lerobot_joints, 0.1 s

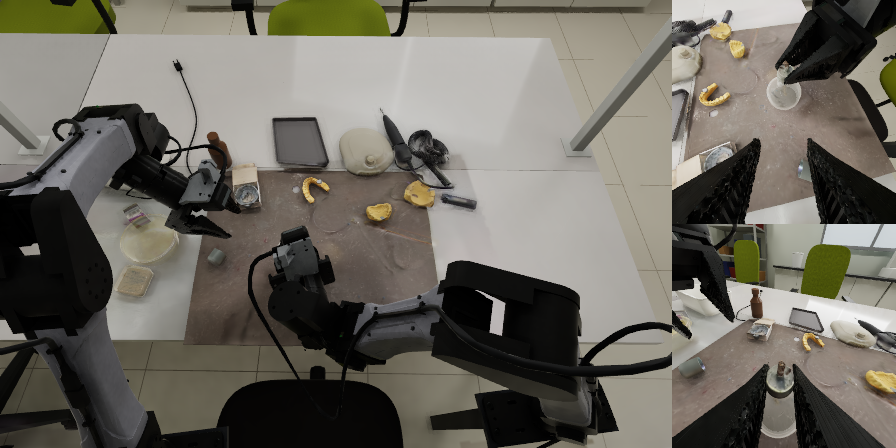R joints 66 122 58 42 53 15, 318 76 79, 96 19 -23, 21 -98 6, 27. L joints -2 126 102 -83 43 113, 361 183 98, -24 -67 -70, -94 33 1, 51. Camera 9 33 714, 47 -5 -88, -12 -99 0
{"right_j1.pos": 66.3, "right_j2.pos": 122.4, "right_j3.pos": 57.6, "right_j4.pos": 42.2, "right_j5.pos": 52.6, "right_j6.pos": 15.1, "right_grip.pos": 29, "left_j1.pos": -1.9, "left_j2.pos": 126.3, "left_j3.pos": 102.4, "left_j4.pos": -82.8, "left_j5.pos": 43.0, "left_j6.pos": 113.3, "left_grip.pos": 55}

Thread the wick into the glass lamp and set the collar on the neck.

{"right_j1.pos": 66.1, "right_j2.pos": 122.7, "right_j3.pos": 57.7, "right_j4.pos": 42.2, "right_j5.pos": 52.5, "right_j6.pos": 14.8, "right_grip.pos": 22, "left_j1.pos": -1.9, "left_j2.pos": 126.3, "left_j3.pos": 102.4, "left_j4.pos": -82.8, "left_j5.pos": 43.0, "left_j6.pos": 113.3, "left_grip.pos": 54}
